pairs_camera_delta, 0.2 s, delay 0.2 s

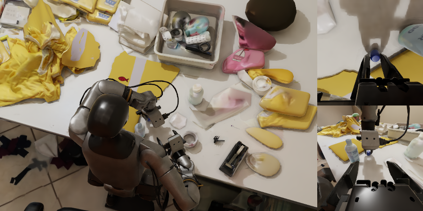R 31 123 1588, -44 -63 64, 89 -41 21, 67. L -43 52 1695, -2 46 89, -84 48 -26, 22. Camera 1559, 0 -44 -90

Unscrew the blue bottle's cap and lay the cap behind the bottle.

R: position x=+99 y=-62 z=+21 rotation rx=+0.9 ry=+4.0 rz=+7.9 grip=+13 | L: position x=+0 y=+1 z=+3 rotation rx=+0.1 ry=+0.1 rz=+0.0 grip=+17
